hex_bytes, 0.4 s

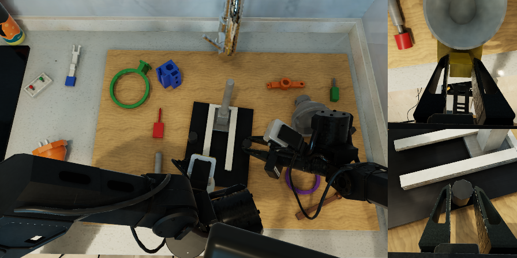R 129 659 211, -78 51 37, 43 0 90, 21. L -1 604 61, 4 96 27, 98 2 -21, 20. Camera 706, 0 93 36, 100 0 0

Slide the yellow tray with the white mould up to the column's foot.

800800800800800800EBF72C93288D82E7F075FEE9
